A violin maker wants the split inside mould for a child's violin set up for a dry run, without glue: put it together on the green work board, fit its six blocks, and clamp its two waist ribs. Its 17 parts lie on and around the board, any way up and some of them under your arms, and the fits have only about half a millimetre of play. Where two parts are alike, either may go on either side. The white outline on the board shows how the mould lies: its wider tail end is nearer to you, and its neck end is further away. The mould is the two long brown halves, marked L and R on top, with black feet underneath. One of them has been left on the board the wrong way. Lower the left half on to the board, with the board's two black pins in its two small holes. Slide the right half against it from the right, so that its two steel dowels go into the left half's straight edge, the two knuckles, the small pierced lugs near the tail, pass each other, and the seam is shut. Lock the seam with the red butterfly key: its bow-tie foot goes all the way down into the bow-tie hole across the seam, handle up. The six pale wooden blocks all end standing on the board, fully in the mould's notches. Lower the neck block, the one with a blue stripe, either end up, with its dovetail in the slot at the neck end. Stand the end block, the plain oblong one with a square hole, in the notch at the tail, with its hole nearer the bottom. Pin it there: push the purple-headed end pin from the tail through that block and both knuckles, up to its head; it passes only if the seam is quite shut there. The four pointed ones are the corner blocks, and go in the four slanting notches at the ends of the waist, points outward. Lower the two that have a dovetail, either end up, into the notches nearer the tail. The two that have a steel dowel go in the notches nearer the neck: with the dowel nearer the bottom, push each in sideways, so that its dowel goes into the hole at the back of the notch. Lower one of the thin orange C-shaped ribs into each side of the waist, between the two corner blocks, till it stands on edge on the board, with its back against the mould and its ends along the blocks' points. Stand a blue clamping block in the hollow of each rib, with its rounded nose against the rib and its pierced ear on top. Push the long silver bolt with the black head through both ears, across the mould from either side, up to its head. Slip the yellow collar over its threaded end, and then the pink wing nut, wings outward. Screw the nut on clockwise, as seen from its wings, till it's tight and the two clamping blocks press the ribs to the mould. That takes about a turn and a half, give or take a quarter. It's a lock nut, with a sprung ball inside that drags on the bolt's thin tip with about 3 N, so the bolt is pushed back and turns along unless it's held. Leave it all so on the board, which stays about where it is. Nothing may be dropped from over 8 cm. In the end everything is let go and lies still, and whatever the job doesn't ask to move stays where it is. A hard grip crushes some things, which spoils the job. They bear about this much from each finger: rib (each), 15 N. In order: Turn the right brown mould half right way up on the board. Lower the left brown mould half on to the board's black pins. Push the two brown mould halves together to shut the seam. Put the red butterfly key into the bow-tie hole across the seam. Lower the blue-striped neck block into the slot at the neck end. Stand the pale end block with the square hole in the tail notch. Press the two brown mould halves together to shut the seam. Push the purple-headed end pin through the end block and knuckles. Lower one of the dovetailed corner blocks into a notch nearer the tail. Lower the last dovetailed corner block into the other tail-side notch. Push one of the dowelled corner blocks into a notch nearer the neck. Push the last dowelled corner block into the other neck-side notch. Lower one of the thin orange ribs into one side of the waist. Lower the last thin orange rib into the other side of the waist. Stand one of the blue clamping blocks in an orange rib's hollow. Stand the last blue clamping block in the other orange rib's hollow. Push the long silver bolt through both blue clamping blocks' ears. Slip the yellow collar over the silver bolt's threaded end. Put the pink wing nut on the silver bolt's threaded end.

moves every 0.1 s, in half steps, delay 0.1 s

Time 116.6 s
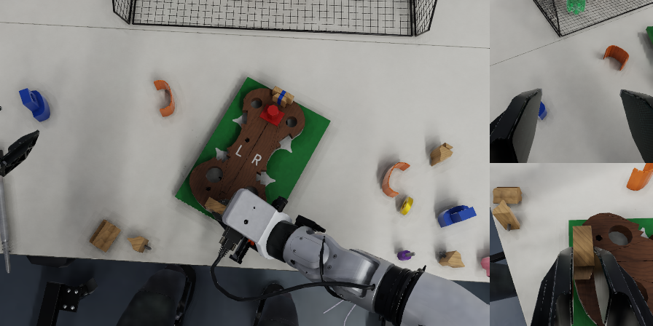C577 R487687279426551544551501586014e554640238 L423665305546550574585501447059e400641227

R500510500
R500510498
R500510498
R500510498
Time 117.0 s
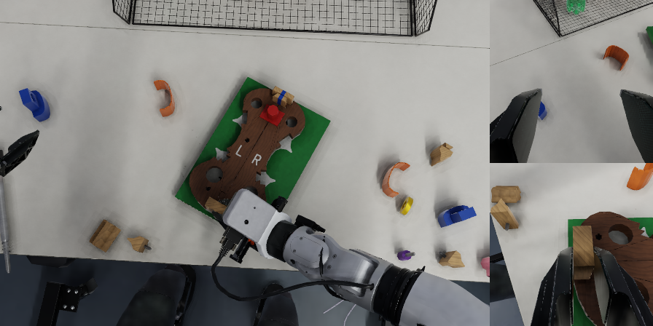C577 R487688279425550544551501586014e554641238 L423665305546550574585501447059e400641227

R501510498
R501506498
R501504498
R500504498
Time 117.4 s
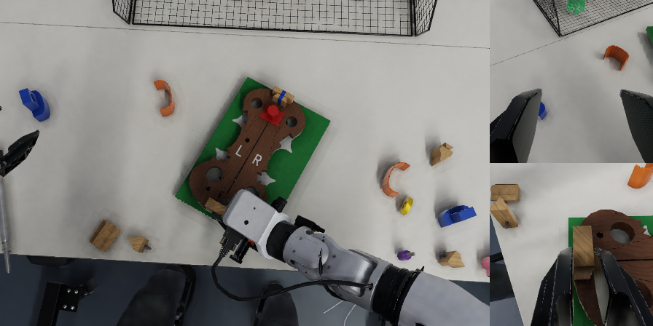C577 R487689279425550544551501586014e554642238 L423665305546550574585501447059e400641227

hold
hold
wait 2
R500506500
R500512502
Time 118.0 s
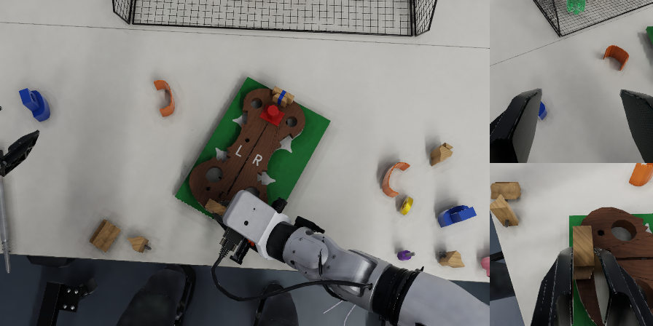C577 R487690279425551543551501586014e554642238 L423665305546550574585501447059e400641227

R500512502
R499512502
R500512502
R500512502
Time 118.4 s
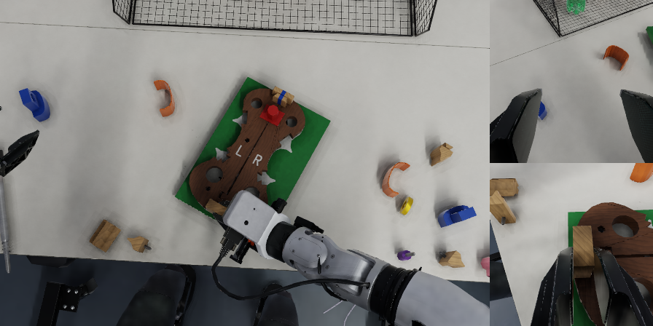C577 R487692279425551543551501586014e553644238 L423665305546550574585501447059e400641227

R502510501
R500510502
R500508500
R502506500
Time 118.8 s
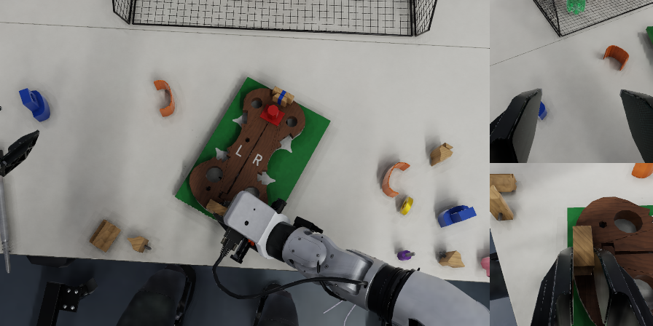C577 R486693279425550543551501586014e553645239 L423665305546550574585501447059e400641227

R502506500
R502506500
R502506500
R503506497
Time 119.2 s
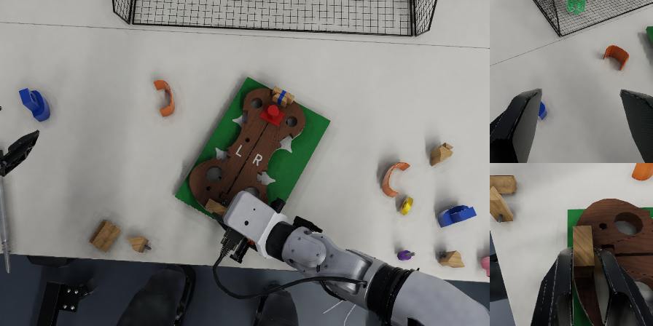C577 R486693280425550543550501586014e553645239 L423665305546550574585501447059e400641227

R503506497
R503506497
R503504497
R503504497
R500500500500500500490
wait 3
R500500500500500500515
R500500500500500500515
R500498500500500500512
R497492503
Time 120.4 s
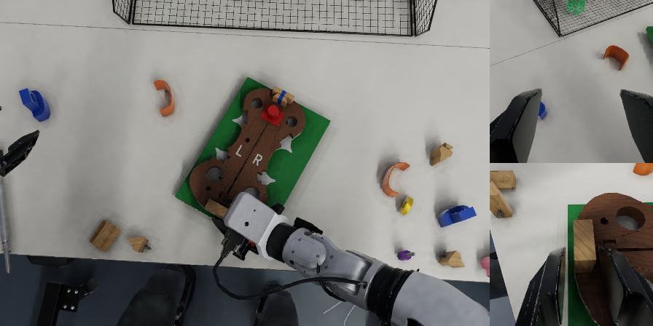C577 R487695279425551543551501586027e553645239 L423665305546550574585501447059e400641227

R497494503
R497494503
R499494502
R507482496 L479486509501486494515
R518470490 L457472520503470485515
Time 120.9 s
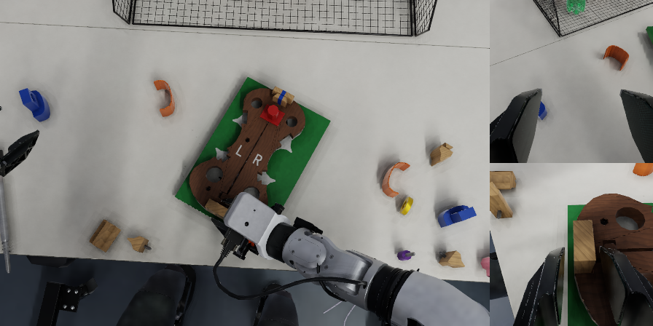C577 R487694279425551543551501586027e554644237 L422665305545550574585501448065e400642227

R536464479502506501500 L444470525501460479508
R545466473501510504500 L442480524499458478500
R554480469503524505500 L447494520497458476500
R560496468506534507500 L451504518494458473500
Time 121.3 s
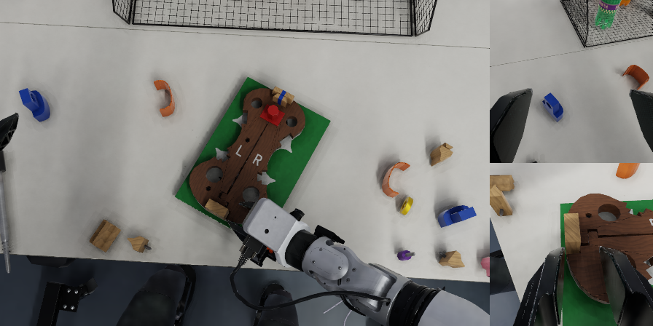C577 R496688276429549551558499582027e558639230 L413660310531545584595491470073e400643228

R566504464508540506500 L460518515489460472500
R569504470510540506500 L468530514485462471500
R569504470510540506500 L480542513483466471500
R569506470510542506500 L490550511479468470500
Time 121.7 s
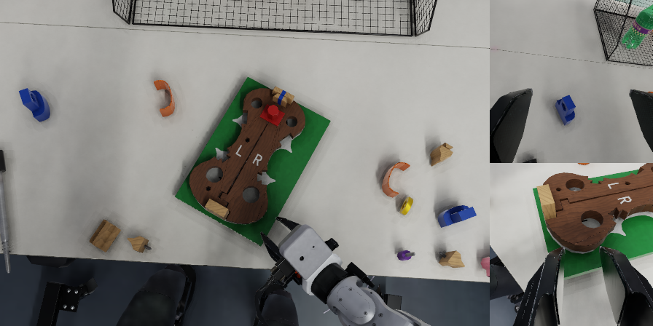C577 R509689271444544570577497564027e561638219 L406663313517545587596474494073e400646230

R572506467510542506500 L509560510474472469500
R572508467510542506500 L523568509470476468500
R573508469509540504500 L543574508468482468500
R571510469507540504500 L555574506467486471500e524550542
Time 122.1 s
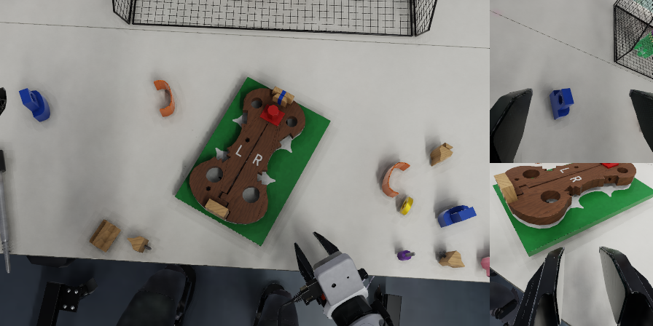C577 R522690267463538585591496542027e561638212 L409672316513555583590458514073e402650235

R554508475505530503500 L548558503472492478500e525552535
R550510476503526503500 L555554499472498484500
R549510474502526501500 L559550499471504488500
R551514472500528502500 L574550499472506486500
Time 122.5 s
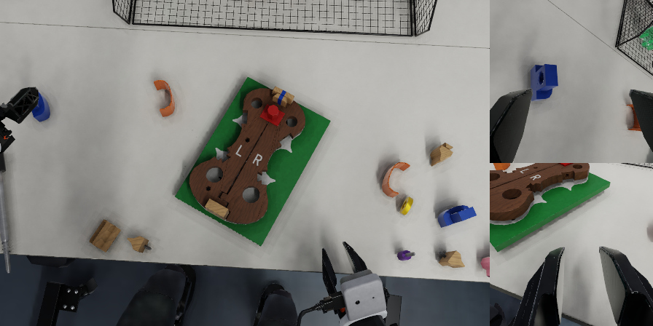C577 R531690264479533592597496524027e561639209 L418681318517564574583450524073e407658242

R550512470503528503500 L577546496473508488500
R550514470503528503500 L579540494473512492500
R552514469503528503500 L582532497477514491500
R553512471503530503500 L581526496478516495500
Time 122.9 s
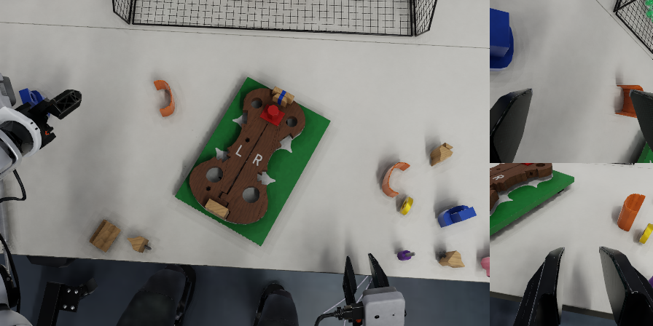C577 R539691261492530595600497509027e561641208 L430687319525572564580447529073e416665249

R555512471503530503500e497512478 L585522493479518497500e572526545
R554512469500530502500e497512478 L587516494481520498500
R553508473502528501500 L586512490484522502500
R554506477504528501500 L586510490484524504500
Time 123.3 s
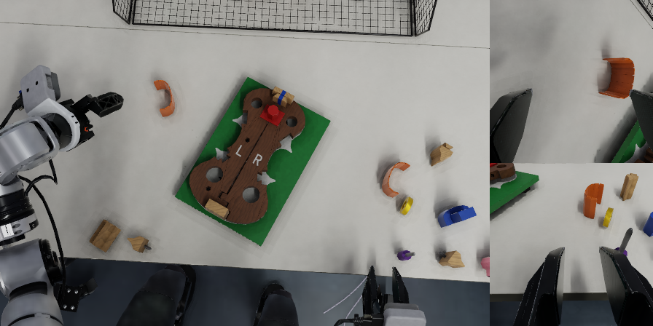C577 R549692258511526596599500489027e561644205 L446692318534580550580448529073e429669258

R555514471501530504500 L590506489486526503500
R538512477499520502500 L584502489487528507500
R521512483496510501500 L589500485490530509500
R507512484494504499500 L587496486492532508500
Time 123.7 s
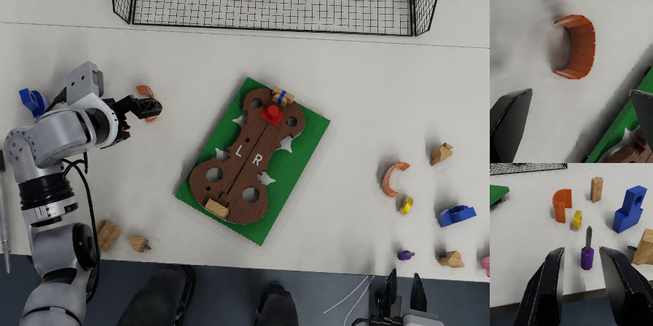C577 R555692256521522595597502478027e560645204 L461693315540584537584451522073e440669263

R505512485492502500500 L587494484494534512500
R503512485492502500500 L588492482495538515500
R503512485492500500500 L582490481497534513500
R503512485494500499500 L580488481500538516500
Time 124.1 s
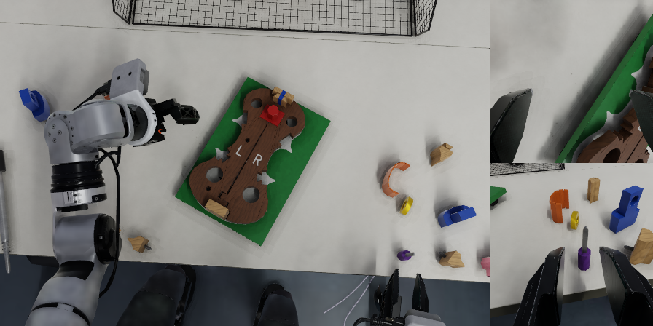C577 R555693255522524595597502477027e560645204 L474694313540588525590457509073e446666266

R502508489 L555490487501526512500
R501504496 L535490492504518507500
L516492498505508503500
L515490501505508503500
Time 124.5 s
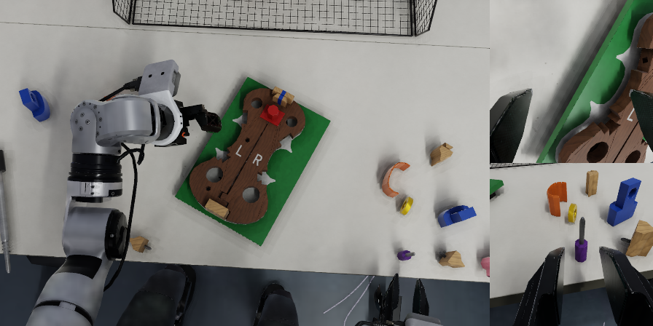C577 R556694254522525594597501477027e560645204 L479694311538590520592460502073e449664267

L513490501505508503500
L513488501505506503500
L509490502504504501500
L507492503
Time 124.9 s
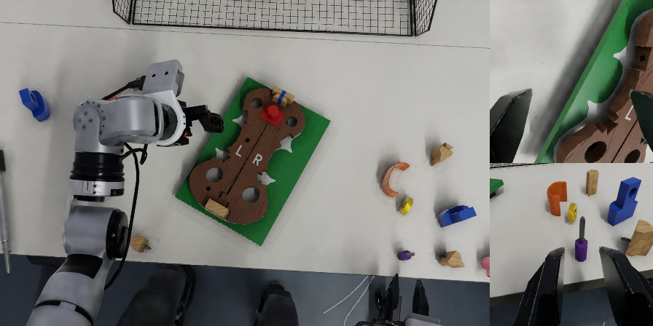C577 R556694254522525594597501477027e560645204 L480693311537591520592462500073e449663268

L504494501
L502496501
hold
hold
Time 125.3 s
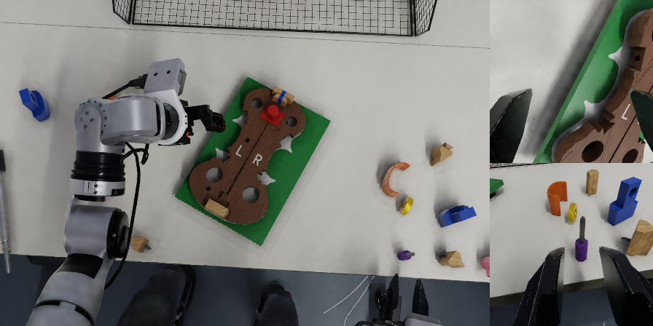C577 R556694254522525594597501477027e560645204 L481692311538590521592462499073e449663268

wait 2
L517498492504512507500
L532496486508522517500
L543496482509530522500
L543498480508532527500
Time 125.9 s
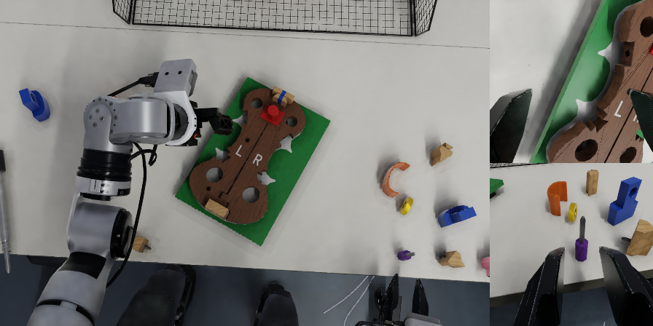C577 R556694254522525594597501477027e560646204 L486691310534592521594468487073e452661268

L542500478508532527500
L542502478508532527500
L527504483506520517500
L522504489506518517500
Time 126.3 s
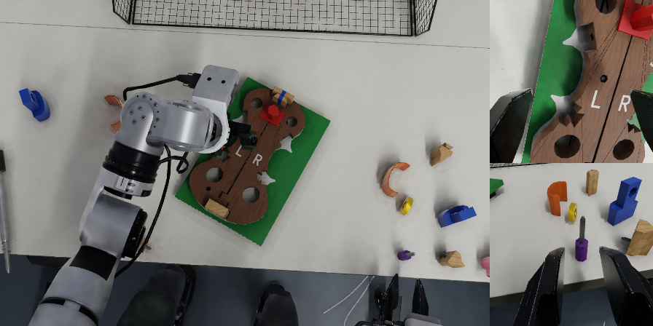C577 R556694254522525594597501477027e560646204 L494690306526594520593481468073e457658270

L517502492506516517500
L521500491506518517500
L511504493503510514500
L507504496503508512500
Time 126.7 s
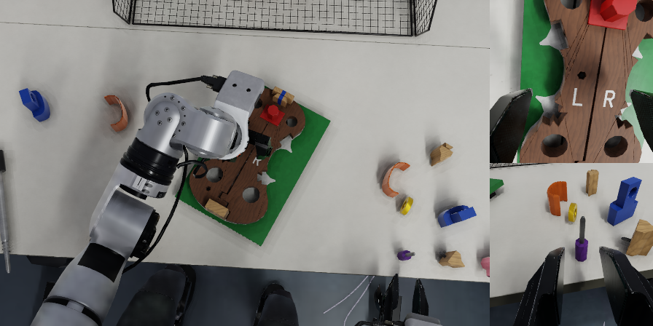C577 R556694254522525594597501477027e560646204 L497690304521595521591489460073e460655270

L509502496502508510500
L511502495505510511500
L511502495505510511500
L509502496505510511500
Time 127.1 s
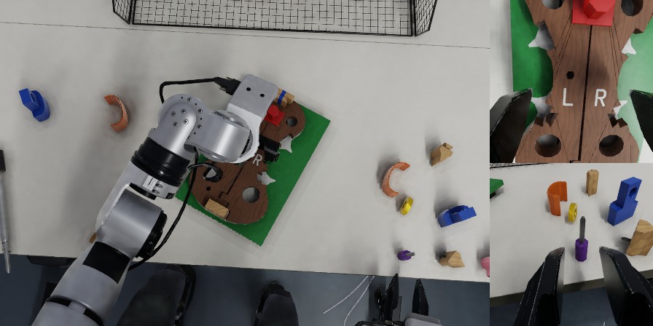C577 R556694254522525594597501477027e560646204 L500690303517596522588495454073e463653270

L507502496502508510500
L503504497502506508500
hold
L497502503
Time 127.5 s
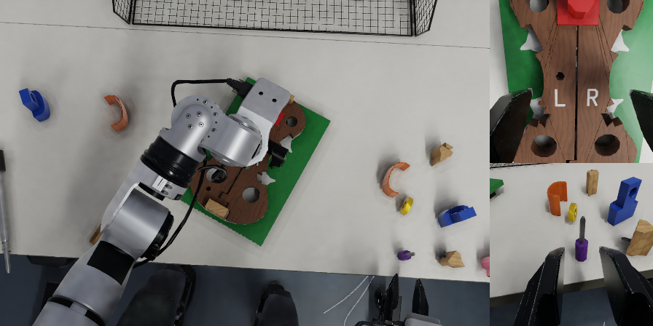C577 R556694254522525594597501477027e560646204 L501690302514596522586499450073e464651270

hold
L497500503
hold
hold
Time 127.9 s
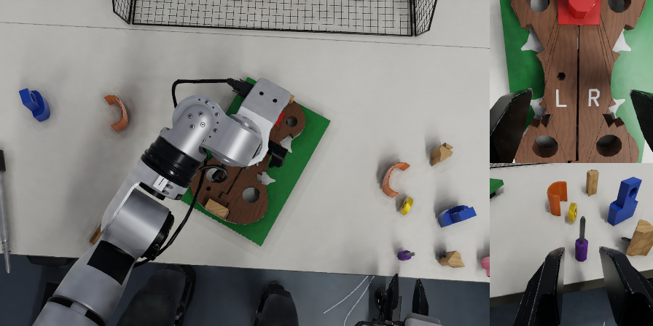C577 R556694254522525594597501477027e560646204 L501690302514596522586499450073e464651270

hold
L500512502
L503520503500498500500
L501524506
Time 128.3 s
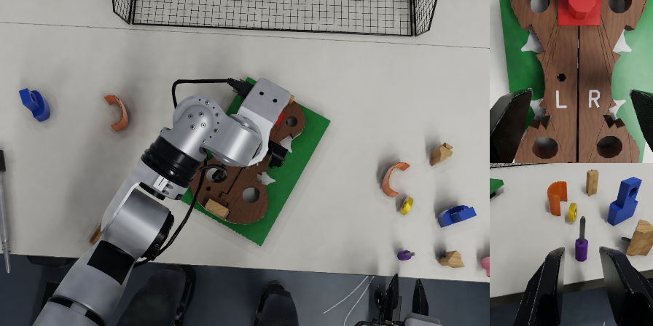C577 R556694254522525594597501477027e560646204 L502691302514596523586499449073e464651270

L497524507
L495522505
L496518507
L497518505500496502500
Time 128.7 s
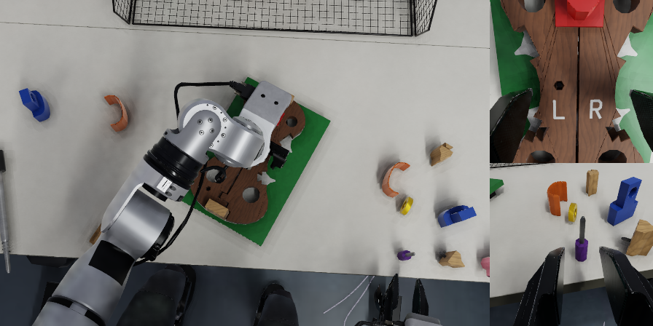C577 R556694254522525594597501477027e560646204 L502695303514596523587499450073e465651270

L497520505
L499512504500498502470
L499508502500500502470
L498502500500500500482
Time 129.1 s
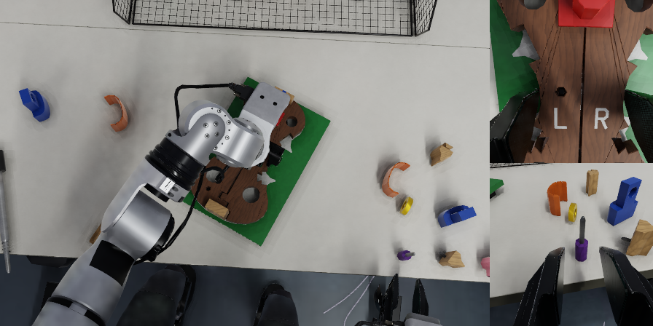C577 R556694254522525594597501477027e560646204 L501697304512597523587500451057e465651270

L500500500500500500487
L500500500500500500487
L500500500500498500487
hold
hold
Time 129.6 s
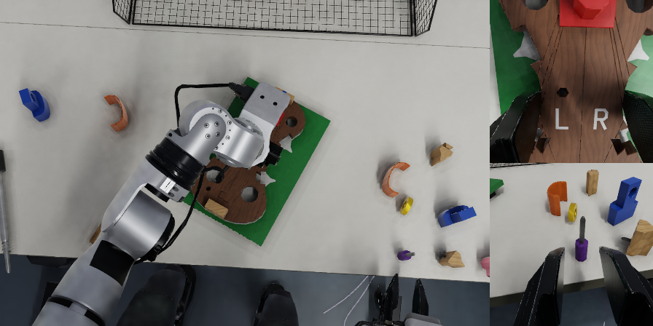C577 R556694254522525594597501477027e560646204 L501697304512597523587501451057e465651270

hold
hold
L502500500500500498517
L502500500500500498517
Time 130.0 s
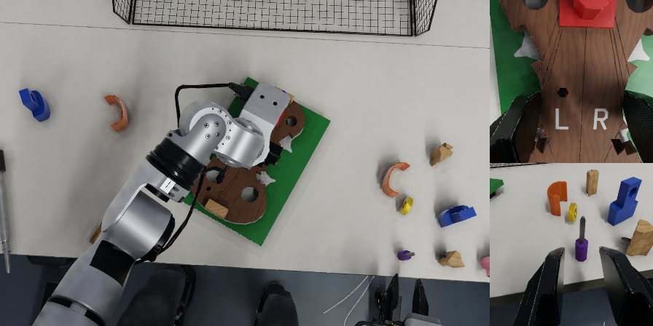C577 R556694254522525594597501477027e560646204 L501697304512597523588501452060e465651270

L502500500500502498513
hold
hold
hold
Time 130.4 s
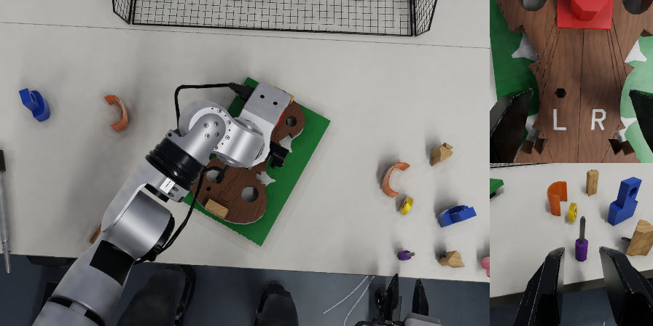C577 R556694254522525594597501477027e560646204 L502697304513596523587500452073e465651270

hold
R505508511500510500500
R508516525500518500500
R512522532500518500500
R515522527500514498500
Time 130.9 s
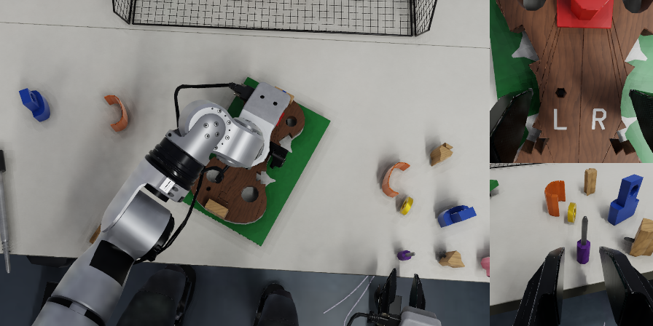C577 R556696257528525593596502471027e560648205 L502697304513596523587500451073e465651270

R515518519500510498500
R512514518
R510510516
R510510516
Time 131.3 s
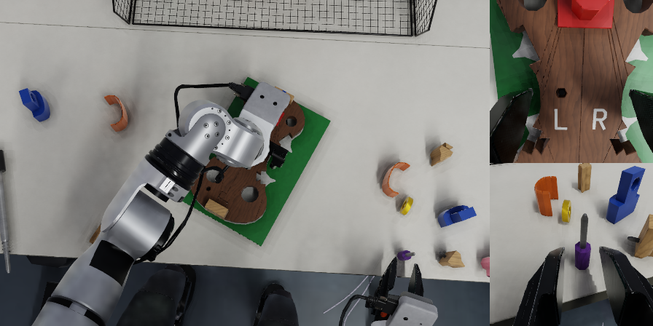C577 R557699261532525591594501467027e559651207 L501697304513596523587500451073e465651270

R509508512
R509510512
R507510513
R507508511
